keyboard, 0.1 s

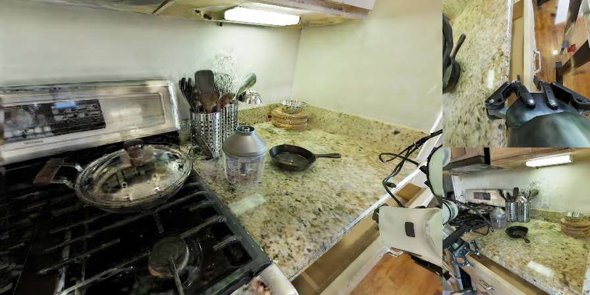R 399 389 286, 29 75 60, 48 43 -77, 41. Camera 355, 0 46 89, 100 1 0

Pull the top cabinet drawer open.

> d1 f4 w2 x1
